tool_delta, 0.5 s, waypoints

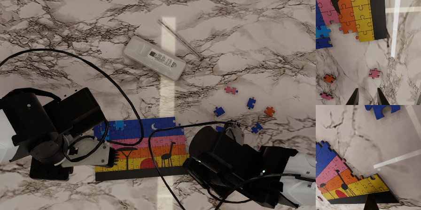R 82 843 154, -44 88 20, 69 47 -55, 0. L -166 803 159, 0 100 -1, -6 -1 -100, 24. Camera 859, 2 95 32, 100 -2 0

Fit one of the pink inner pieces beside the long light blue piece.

R508508502496504502500 L492511533495499524505
